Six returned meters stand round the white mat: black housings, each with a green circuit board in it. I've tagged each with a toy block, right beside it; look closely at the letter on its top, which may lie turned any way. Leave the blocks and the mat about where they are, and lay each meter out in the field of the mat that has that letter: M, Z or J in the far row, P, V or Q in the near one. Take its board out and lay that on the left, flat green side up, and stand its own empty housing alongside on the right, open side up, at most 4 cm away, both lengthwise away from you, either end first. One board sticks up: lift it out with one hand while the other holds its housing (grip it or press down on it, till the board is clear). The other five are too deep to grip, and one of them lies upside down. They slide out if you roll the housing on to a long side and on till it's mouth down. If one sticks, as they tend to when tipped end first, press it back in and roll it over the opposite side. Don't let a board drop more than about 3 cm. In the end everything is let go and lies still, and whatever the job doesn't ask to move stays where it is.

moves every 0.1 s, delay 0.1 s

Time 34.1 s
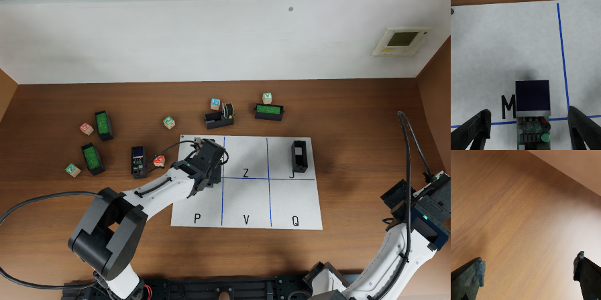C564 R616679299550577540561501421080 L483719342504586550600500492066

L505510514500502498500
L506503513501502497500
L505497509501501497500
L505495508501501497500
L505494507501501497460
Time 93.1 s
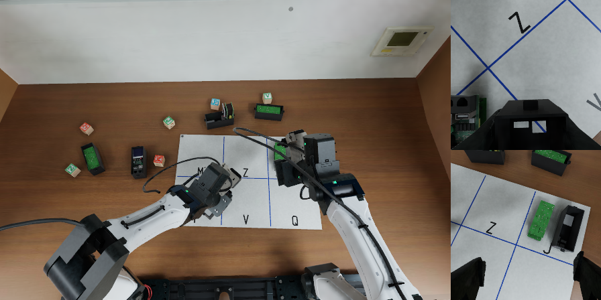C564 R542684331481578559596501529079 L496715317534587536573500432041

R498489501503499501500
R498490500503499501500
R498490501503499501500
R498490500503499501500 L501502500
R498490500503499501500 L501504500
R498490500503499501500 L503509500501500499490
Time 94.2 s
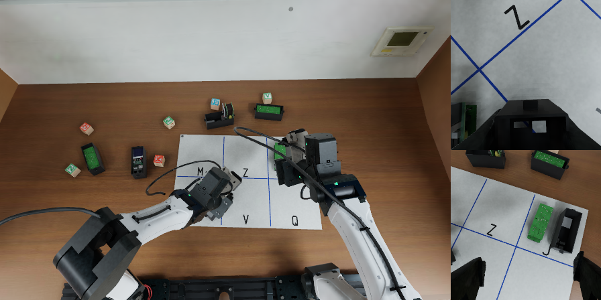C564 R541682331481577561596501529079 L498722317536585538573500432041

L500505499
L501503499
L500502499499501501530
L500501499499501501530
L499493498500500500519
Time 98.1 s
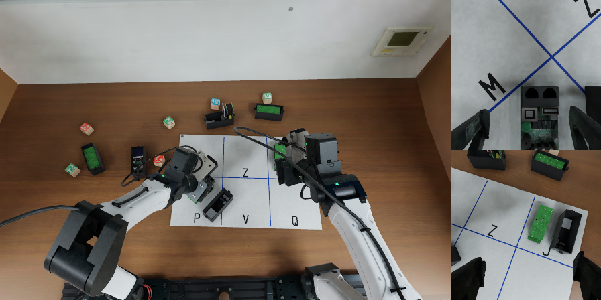C564 R541682331481577561596501529079 L481723330533587537574500433069

L510496513504500499500
L508493510504500499500
L507492508503500499460
L506493508502499499460
L505493507502499500473
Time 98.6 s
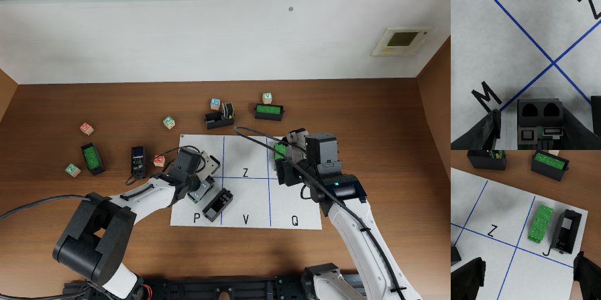C564 R541682331481577561596501529079 L482723331534586538574500433035

L504493508502499500487
L504493508502499500487
L504493508502499500487
L504486508
L504478509503499499490
L505460508504500498490
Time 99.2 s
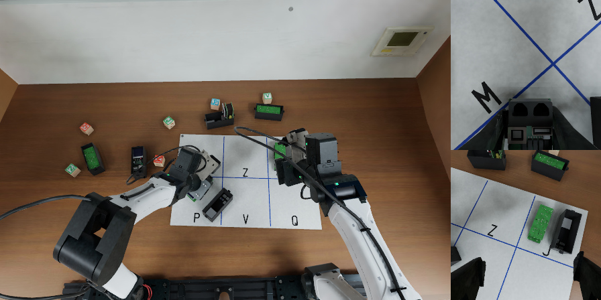C564 R541682331481577561596501529079 L482722331532587537575501433035

L505443507504500497490
L507434509503498491490
L510434512502497485490
R497500500500501503515 L511452509494495476490
R494500499499501506515 L512465507487493468490
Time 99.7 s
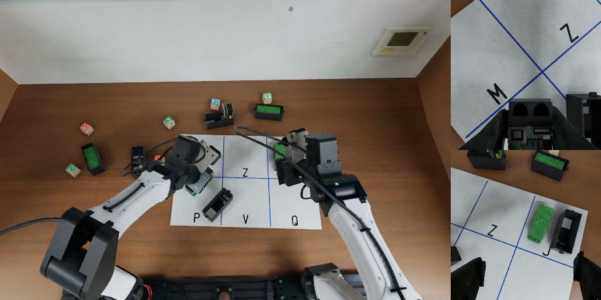C564 R541682331480577561596501529087 L483707332538586535576493435035

R484501496498502516507 L514469508483491462490
R476501495496504525500 L519469508481492458490
R467504492494506534500 L522468509480492455490
R462512487490506540500 L522464510480492454490
R459516483487507544500 L521462508478493453490
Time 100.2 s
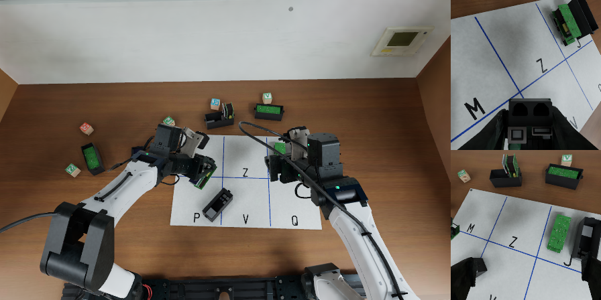C564 R532678332459564565591533525094 L488698339572563528568442455035

R458515481485506546500 L519464505476493454490
R456515480484505547500 L516469500474494456490
R456515479482505547500 L513477495470496458490
R458518478480504546500 L510483493468497461490
R461520478479504545500 L507488493466498464490
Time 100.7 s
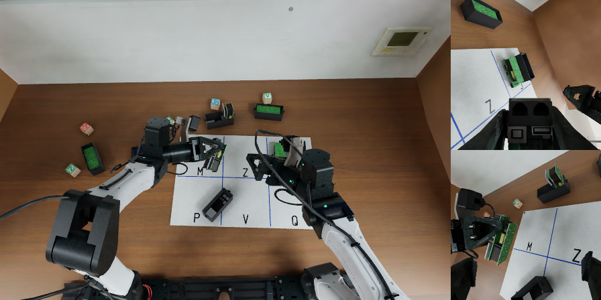C564 R516677330434535566562575522094 L494685346592524530534412466035

R465522480478504542500 L505493493466499469490
R469527482475504540500 L504498495466499473490
R473530488475505535500 L502502496471500481490
R476530493476506531500 L501505497476501487490
R476529504478507523500 L501504496483501492490
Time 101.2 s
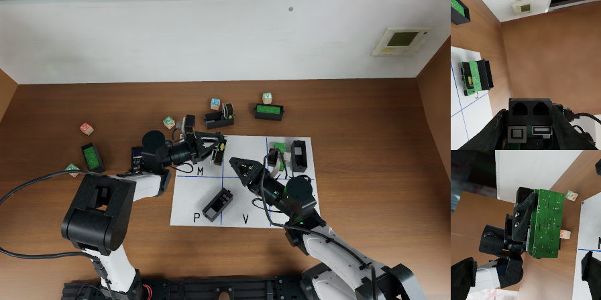C564 R498676325422500563511598514094 L495680347595499531502400492035

R477527513481507517500 L502504496489501496490
R478521521486507510500 L502504495493501498490
R477510527491506506500 L502504496496501499490
R483503522496505503500 L502504495
R489502515498504502500 L502504495
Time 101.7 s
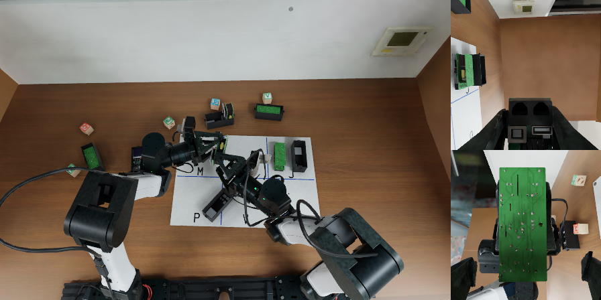C564 R489680332424499565500600501094 L495680347595499531499400499035

R496506508498504501500 L502504495
R499507504498503500500 L502504496
R500506502498502500500 L502503496
R500505501 L502503496
R500505501 L502503496
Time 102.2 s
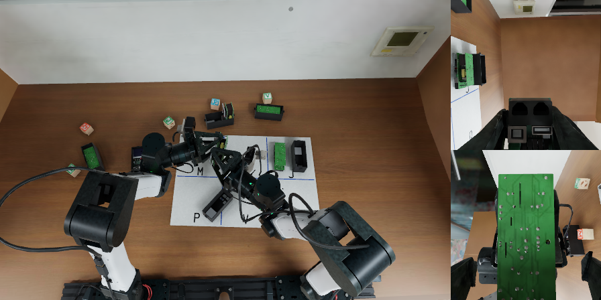C564 R488680333425499566499600501094 L495680347595499531499400500035

R500506501 L502503496
R500506501 L502503496
R500506501 L502503496
R500506501 L502503496
R500506501 L501503496
R500505500 L501502497
R500503500 L500501498
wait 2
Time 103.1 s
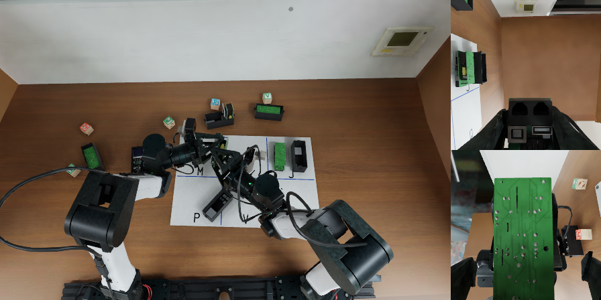C564 R488682334426500567500600499094 L496681346595499531499400500035

R501501499500501500460
R500501499500501500460
R501501499500500500460
R501501499500500500466
R501502499499500500478
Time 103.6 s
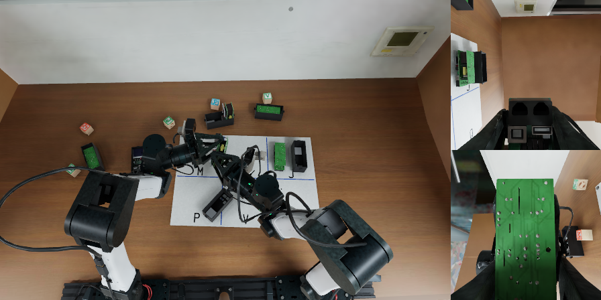C564 R488681334426499568499600500035 L496681346595499531499400500035

R501503499499500499487
R501503499499500499487
R501503499499500499487
R501503499 L500499499500500500540
R501502499 L499499499500500500540
R504502496 L493500497500500500531
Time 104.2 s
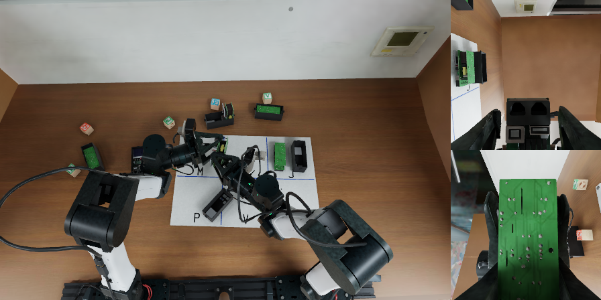C564 R488682334426500568500600499035 L496681345595499531499400500074

R508501494 L487500495500500500508
R517503487500500496490 L475500492
R526505481499500492490 L464497490
R534507478500498484490 L464493491
R539507480502497477490 L471490491503501500500
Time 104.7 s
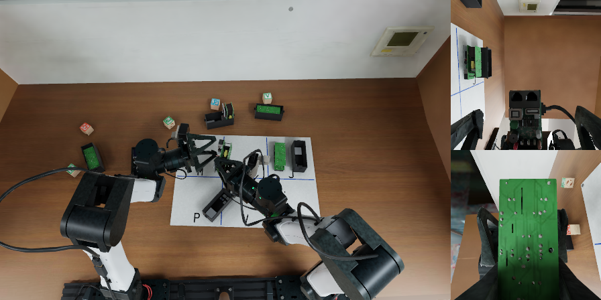C564 R493685329427511568508599492035 L487684343595500531499400503079

R540509481503495471490 L483490493503501500500
R538509481505493467490 L490492496
R538508484506491463490 L494492498
R537502489508489462490 L494492500
R539496493510488461490 L494492500
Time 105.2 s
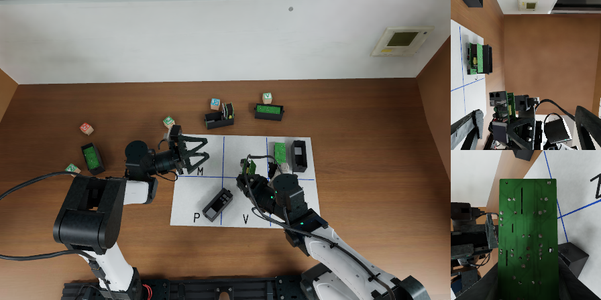C564 R511697319439554558553582479035 L485683341596500529499400502079

R541498495510488459490 L494492501
R545503496509489456490 L494492501503499500500
R548506497508490454490 L494492501503499500500
R550509498507492454490 L493492501
R551511498506493454490 L493492501
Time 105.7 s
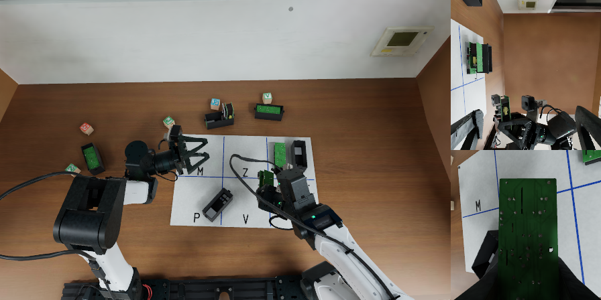C564 R528703312470582548590541487035 L485683341596500528499400502079

R544518500504494460490 L493492502
R537525500503495466490 L493493502502498500500
R526532500502496477490 L493492502502498500500
R519540497501498484490 L493492502502498500500
R514536494499498490490 L493492502502498500500
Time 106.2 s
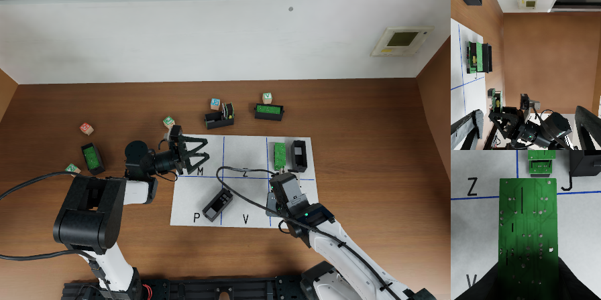C564 R539714313498587550600506494035 L485683341596500528499400502079

R511528492498499493490 L493492502502498500500
R509516494499499495490 L493492502502498500500
R508510495499499496490 L495494502
R507508494499499497490 L498498501
R507507494499500497490
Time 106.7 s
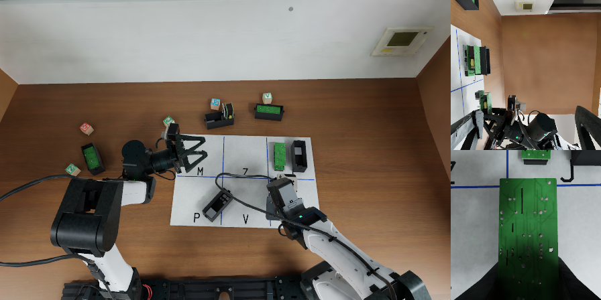C564 R539718312500587550600503495035 L483681341596499529499400500080

R507507494499500497490
R507507495
R506507494
R506507494
R506507494
R506507494
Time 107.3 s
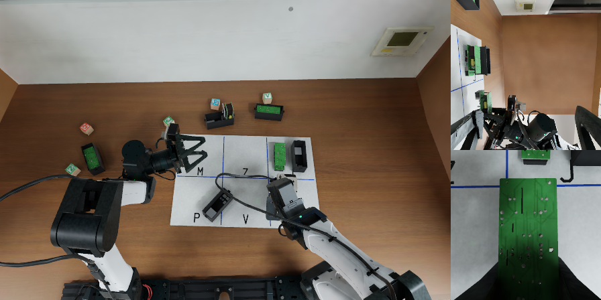C564 R540718312500587550600503495035 L483681341596499529499400500080

R506507494
R505505496
R504503497
R504503497
R504503497
R504503497
R504503497
R503503497
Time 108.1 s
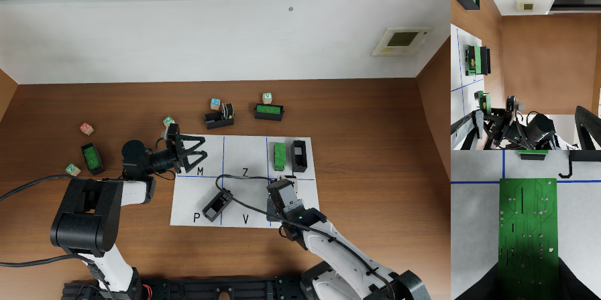C564 R540719311501587549600501495035 L483681341596499530499400501080

R502501499
R501500500
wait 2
R501503501
R502506502
R503512501499501501490
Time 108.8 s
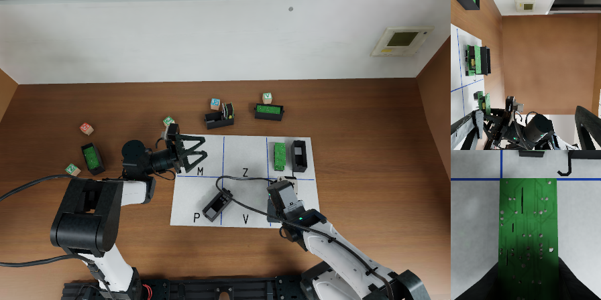C564 R541720311501587550600501495035 L483681341596499530499400500080

R504518500
R504517499
R502514498
R501508499
R500505499
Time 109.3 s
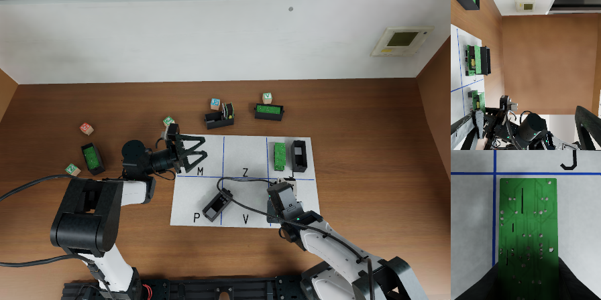C564 R541725312502587550600500495035 L483681341596499530499400500080

R500503498499500502530
R500502498499500502530
R499495498499501502519
R498488498500501502500
R496471495502501503500
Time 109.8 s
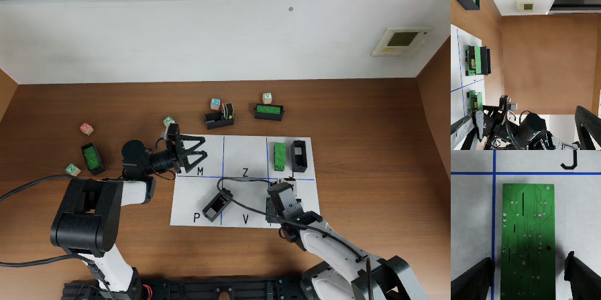C564 R542724310503588548600499495064 L483681341596499530499400500080

R494455496504501504500
R490443497506502505500
R489441496505503505500
R480454493502508504500
R470465494500512504500
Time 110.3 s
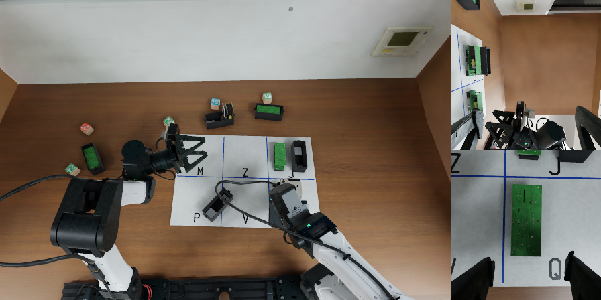C564 R540708305502587549600499497064 L483681341596499530499400500080

R454477496498521504500
R445485498496528505500
R435487500497535507500
R430485501498539508500
R425483502499541510500
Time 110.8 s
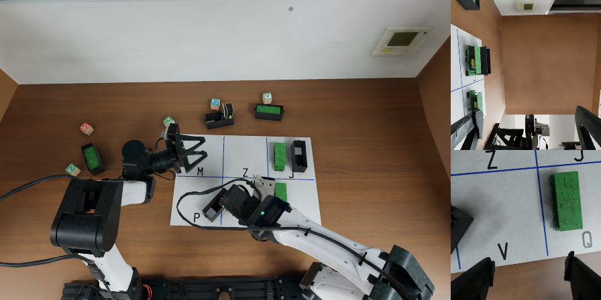C564 R516702302514591538597495475064 L483681341596499530499400500080

R423484502499541510500
R432492501499538509500
R438500500498534509500
R459512501498526508500
R474520502498520506500
